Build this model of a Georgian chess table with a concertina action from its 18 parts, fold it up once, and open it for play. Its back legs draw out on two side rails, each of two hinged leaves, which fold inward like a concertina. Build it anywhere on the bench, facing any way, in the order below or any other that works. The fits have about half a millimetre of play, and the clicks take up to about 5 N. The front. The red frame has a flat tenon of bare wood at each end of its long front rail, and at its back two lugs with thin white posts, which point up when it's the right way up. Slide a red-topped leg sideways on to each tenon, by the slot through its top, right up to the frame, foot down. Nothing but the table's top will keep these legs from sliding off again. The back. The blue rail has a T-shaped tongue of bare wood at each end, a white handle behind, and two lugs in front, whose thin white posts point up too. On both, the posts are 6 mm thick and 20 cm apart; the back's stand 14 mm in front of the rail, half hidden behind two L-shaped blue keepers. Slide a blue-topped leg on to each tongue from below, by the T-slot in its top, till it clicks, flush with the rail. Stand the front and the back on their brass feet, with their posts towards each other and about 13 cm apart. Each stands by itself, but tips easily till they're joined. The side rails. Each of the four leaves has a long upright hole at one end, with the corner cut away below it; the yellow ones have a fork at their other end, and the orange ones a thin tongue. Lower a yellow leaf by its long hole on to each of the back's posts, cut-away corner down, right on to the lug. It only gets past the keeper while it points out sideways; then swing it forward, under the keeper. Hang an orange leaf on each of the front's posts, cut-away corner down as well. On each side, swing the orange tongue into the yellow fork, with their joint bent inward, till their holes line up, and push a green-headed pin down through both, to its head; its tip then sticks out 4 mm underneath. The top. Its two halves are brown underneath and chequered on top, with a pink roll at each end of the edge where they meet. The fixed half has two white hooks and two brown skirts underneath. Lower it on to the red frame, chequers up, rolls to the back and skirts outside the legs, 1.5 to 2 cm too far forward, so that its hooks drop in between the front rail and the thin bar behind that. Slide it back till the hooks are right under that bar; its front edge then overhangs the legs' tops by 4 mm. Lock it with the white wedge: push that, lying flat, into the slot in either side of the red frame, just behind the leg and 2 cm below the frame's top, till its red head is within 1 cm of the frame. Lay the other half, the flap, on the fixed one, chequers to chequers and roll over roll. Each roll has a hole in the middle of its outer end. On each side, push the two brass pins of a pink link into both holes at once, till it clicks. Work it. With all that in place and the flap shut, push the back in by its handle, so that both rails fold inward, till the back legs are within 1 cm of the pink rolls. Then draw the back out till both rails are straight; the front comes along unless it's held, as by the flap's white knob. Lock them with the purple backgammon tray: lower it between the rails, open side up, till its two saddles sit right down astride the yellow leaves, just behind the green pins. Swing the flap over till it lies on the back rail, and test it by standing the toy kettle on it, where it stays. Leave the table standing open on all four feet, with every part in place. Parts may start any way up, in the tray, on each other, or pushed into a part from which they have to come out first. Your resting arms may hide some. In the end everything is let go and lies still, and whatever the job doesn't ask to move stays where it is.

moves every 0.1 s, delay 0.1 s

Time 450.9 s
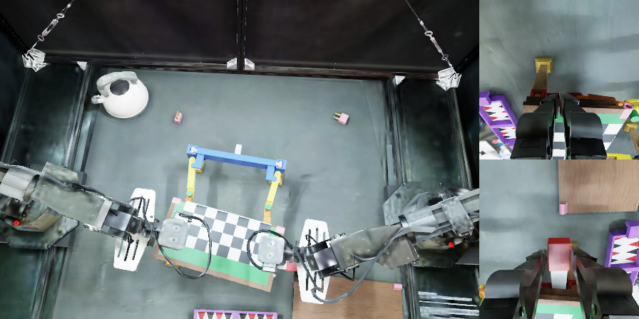C569 R535705269481598498486496401025 L461700283523597496517500598000

R496500502 L508499503500498497500
R496499502 L508499503
R496500502 L509499503500499497500
R496499502 L508499503499499497500
R496500502 L508499503
R497499504501501503490 L508499502500499497500
R499498505501501505490 L508499503500498497500
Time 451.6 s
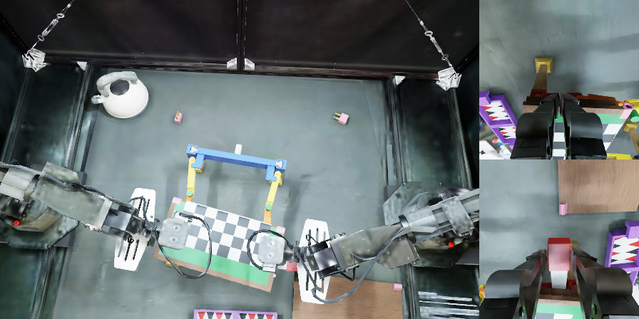C569 R536705269481598498486495401025 L461700283523597496517500599000

R500499507501501506490 L508499503500498497500
R501498509501502507490 L507499503
R501498509502502506490 L507499502
R502497509501503506490 L506500502
R501498508501503505490 L505500502
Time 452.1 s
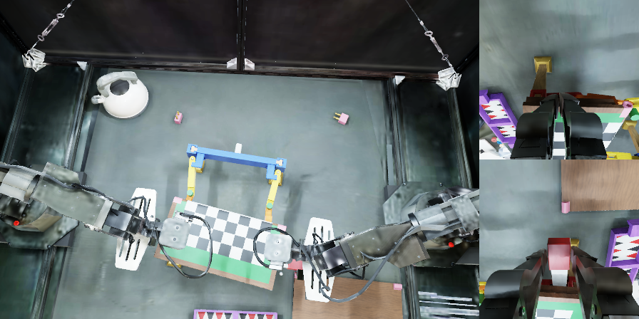C569 R536704270475597499486496401025 L461700283525597496517500599000

R500498507500503503490 L504500502
R500499505 L504500502
R499499505 L504499502
R499499505 L503499502
R500499504 L503499502
R499499504 L503499502
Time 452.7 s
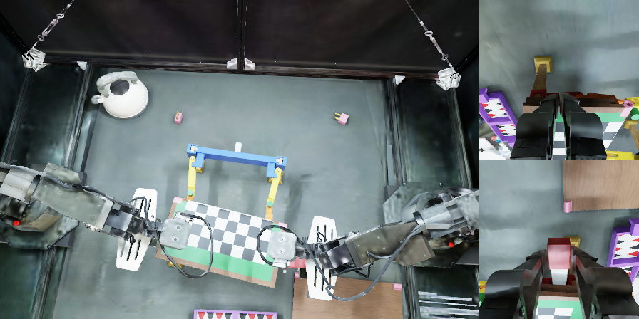C569 R537704271473596500485495401025 L462700283525597496517500599000

R499499504 L502499502
R498499503 L502500502
R499499502 L502499502
R499500502 L502500502
L502500502
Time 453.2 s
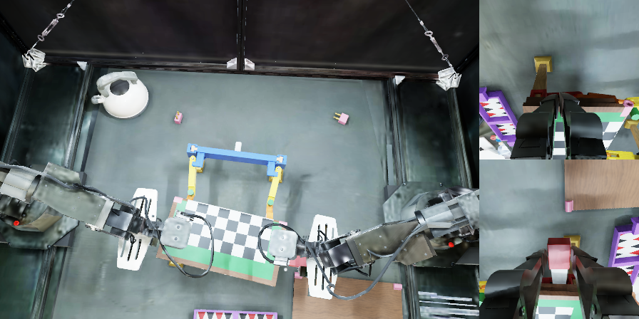C569 R537704272473596500484495401025 L462700283526597496516500599000

L502499502
L501499502
hold
L501499502
hold
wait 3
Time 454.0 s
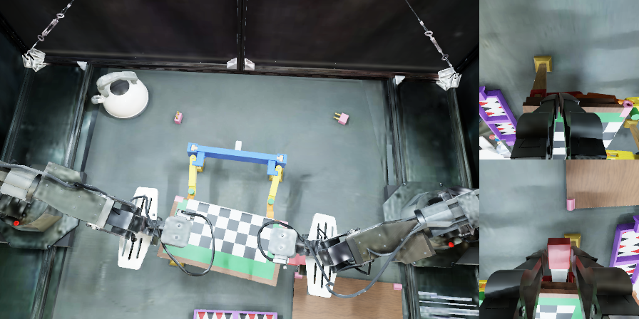C569 R537704272472596500483495401025 L463700284526597496516500599000

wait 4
R503500499 L494495500
R506500499 L488491500
R508500500500500501490 L496479497
R508500499 L504473493500501502500
R508500499 L509472491
R508501498 L516477487500502503500
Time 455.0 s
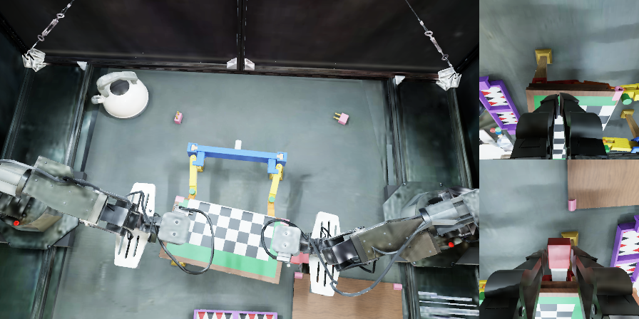C569 R538703273470596500482495402025 L464692284528596496515500599000

R508501498 L521481482500503503500
R508501498 L525481479500503503500
R507502497 L517487482500503503500
R506502497 L517488481500503503500
R504501497 L521486479500503503500
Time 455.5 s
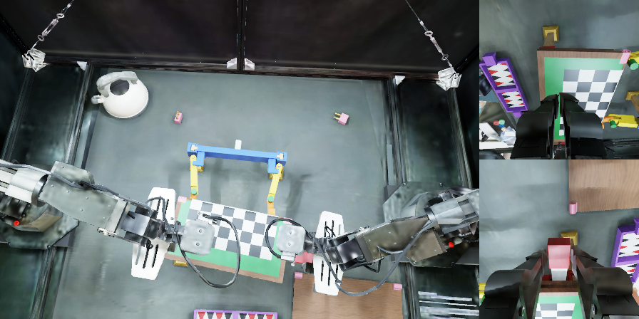C569 R539703273470595501482495402025 L475683278526596496516500599000

R504502497 L525483475500503503500
R504502497 L515489481500503503500
R504501497 L515490479500503503500
R503501497 L519489476500503503500
R503501498 L521489474500503503500
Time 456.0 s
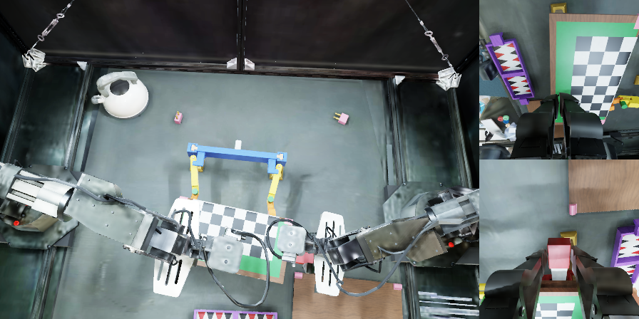C569 R540703273470595500483495402025 L485677272525597496518499598000

R502501499 L518505474501503507500
L517519476502503510500
R502501499 L515527477503503511500
R501501500 L510530481503502510500
L505531483503502510500
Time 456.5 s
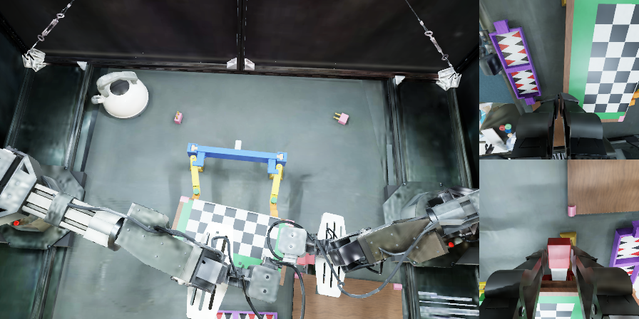C569 R540703273471596500483495402025 L496682263515599498521498598000

L502528486503502509500
L499522488502502507500
L497516490501502505500
L497513491501501504500
L496511492501501504500
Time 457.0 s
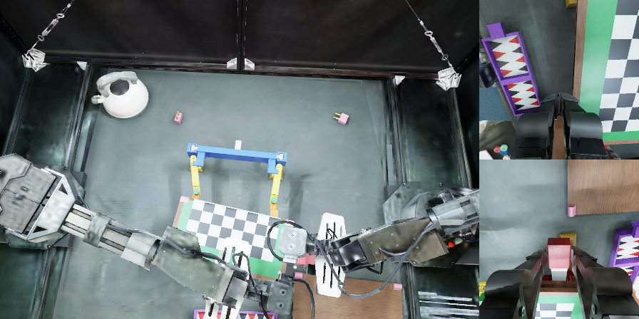C569 R540703273471596500483495402025 L499694260505600502522497597000

L495508492501501504500
L495504492500502503500
L495503495
L495503497
L495504499
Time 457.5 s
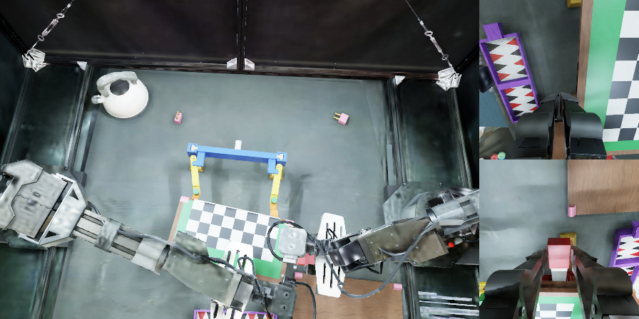C569 R540704273471596500483495402025 L499698260503600503522496597000

L494505501
L493505500
L492503500
L492502500
L492502499
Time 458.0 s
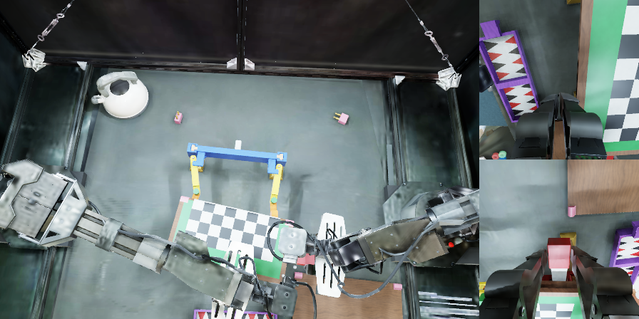C569 R540704273471596500483495402025 L500699260503600503523497597000

L492500499
L492500499
L493499499
L496497498
L498496498
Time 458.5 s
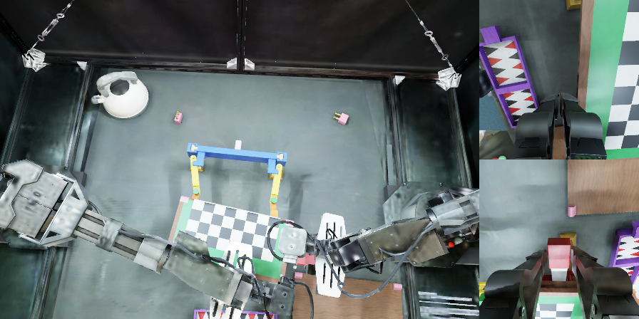C569 R540704273471596500483495402025 L499700260501600503523497597000

L499496499
L499496499
L499497499
L500498499
hold
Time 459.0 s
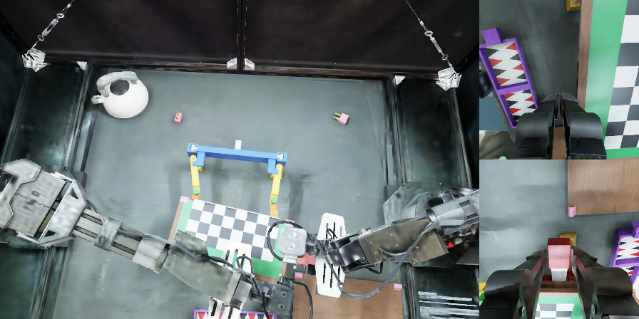C569 R540704273471596500483495402025 L498699260501600503523497597000

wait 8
L499494493
L497488485
L497476488504499499500
L498466496508499498500
L498472510515499497526
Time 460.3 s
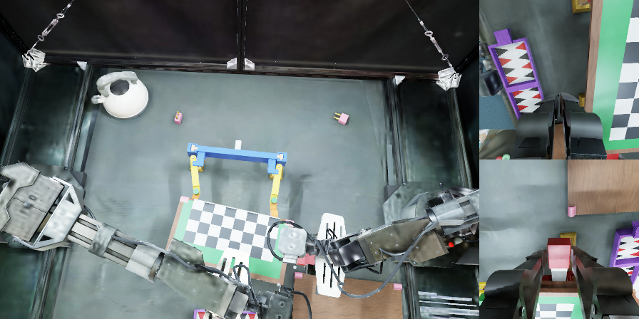C569 R540704273471596500483495402025 L497694257501600506524494597000

L498482518520498496526
L499491522522498494519
L500493521523499493500
L499494521523499492500
L499494521524500493500
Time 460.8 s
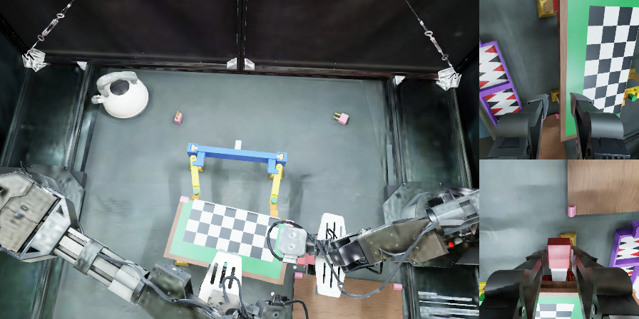C569 R540704273471596500483495402025 L496688263510594533521465591025

L501493519524501492500
L502494517524501492500
L504495514524501493500
L505496512524501493500
L506501508525502494500
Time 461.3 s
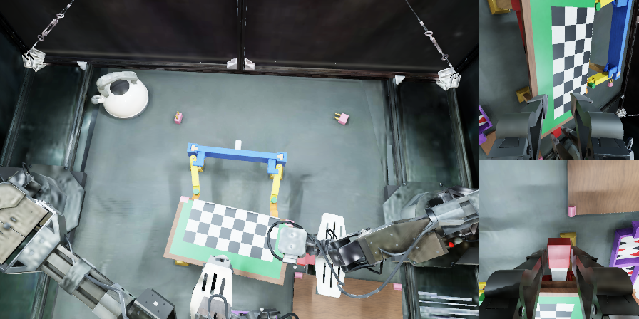C569 R540704273471596500483495402025 L497683269522576561517435574025

L507504505525503495500
L507507502525503495500
L508507499525503495500
L508507495525503495500
L507506493526504494500
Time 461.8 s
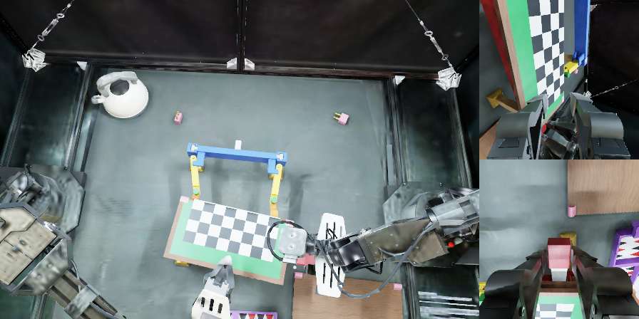C569 R540704273471596500483495402025 L499683269533549581513413548025

L507505488525505492500
L507504485524505492500
L506513482523506492500
L506520479522506490500
L505526487515505492500
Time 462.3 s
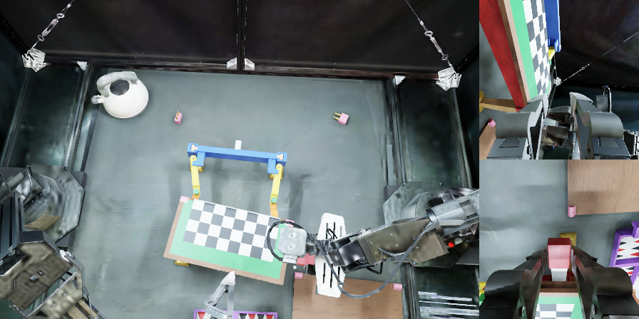C569 R540704273471596500483495402025 L502686263544516588506401516025

L503526496509502495500
L503524503505500497500
L503522506504500499500
L502516506
L504511509
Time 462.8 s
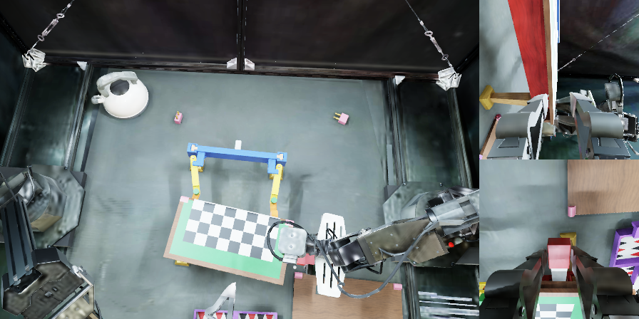C569 R540704273471596500483495402025 L502694260548506587501400507025

L505508512
L505506514
L504506513
L504504512
L504504513
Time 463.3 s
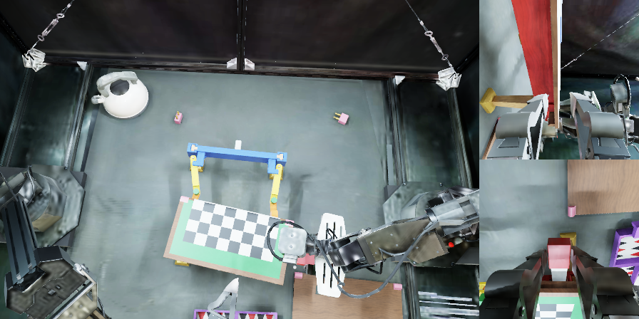C569 R540704273471596500483495402025 L504696262548506587501400506025

L505503514
L504501511
L502500508
L501500506
L501500505501499498475
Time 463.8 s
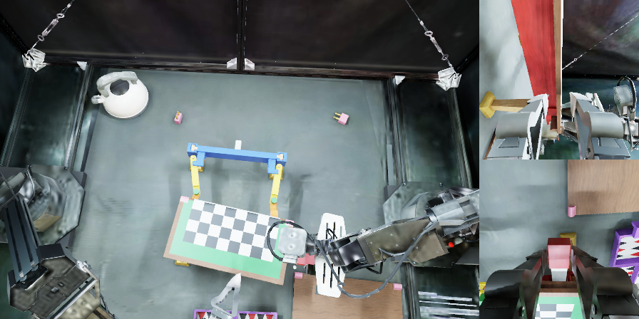C569 R540704273471596500483495402025 L505697264548505587502400505025

L501499505501499498475
L501499505501499498486
L501500505501499499495
L501500504
L501499503
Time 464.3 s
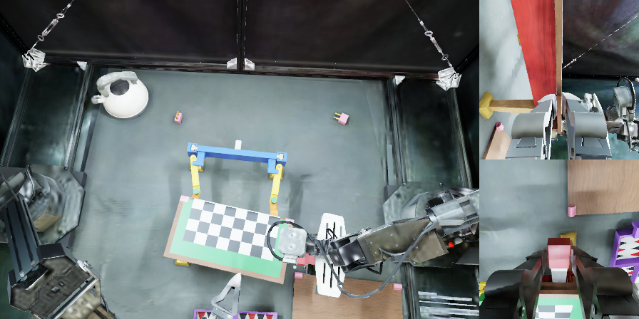C569 R540704273471596500483495402025 L505697265548505588501400505005

hold
hold
hold
hold
L500501502
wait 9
R501500502
R500500503500498500490
R500500505501497499490
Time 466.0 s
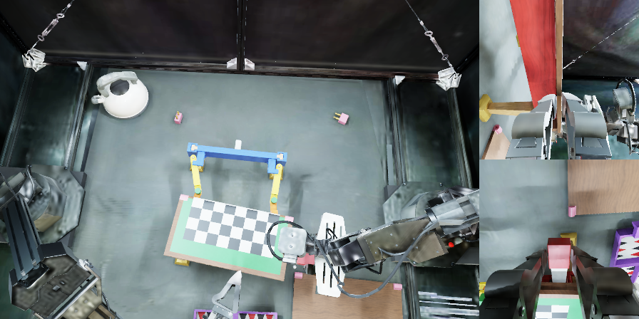C569 R540704273471596500484495401025 L505697266548504588500400504005

R500500506500497499490
R500500504
R501500502
R502501502
R503501502
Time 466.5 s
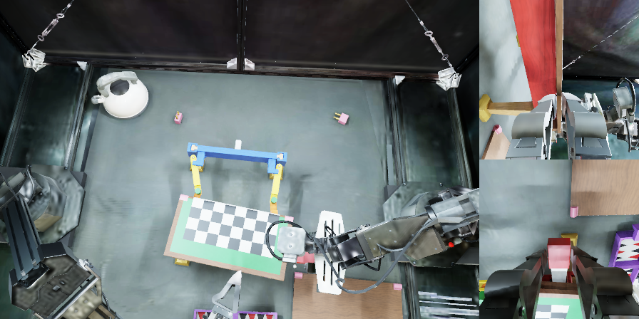C569 R540704274471596499487496401025 L505697266548504588500400505005

R504502503
R505502504
R505500503
R505500502
R505499501
R504499500
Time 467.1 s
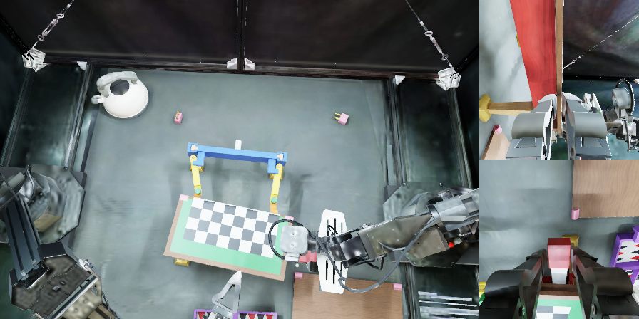C569 R542704274472596499487496401025 L505697266548504588500400505005

R503500500
R502501501
R502501500 L500501501
L500500503
R502501501 L500500505
R502501501 L501499507
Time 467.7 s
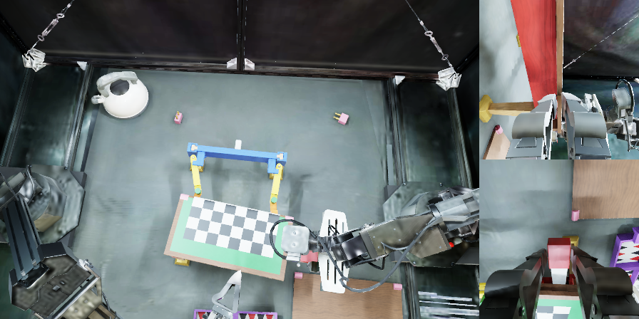C569 R542704274472596499487495401025 L505697266548504588500400504004

L501499508
L501498509
L501498510
L502498512
L501499512
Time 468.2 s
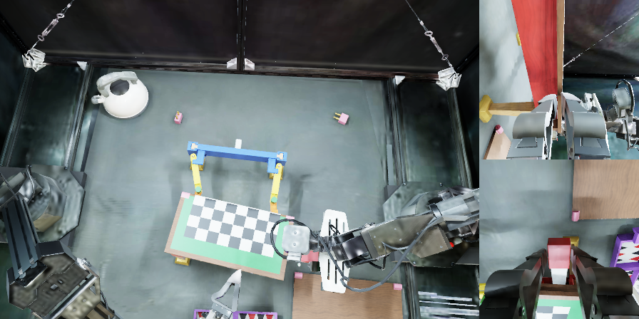C569 R542704274472596499487495401025 L505697267550504587500400504004

L502498511
L502498510
L502499511
L501499510
L501499510
L502498510
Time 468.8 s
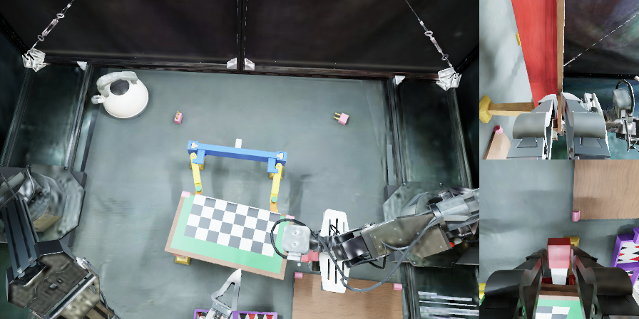C569 R543704274472596500487496401025 L505697267550504587500400504004

L501499507
L500499503
L499499498
L499499499
hold
L499499498
L500499498
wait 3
L500499498
hold
L500499498
hold
R497500499
R496500500
R493500500
R491499500
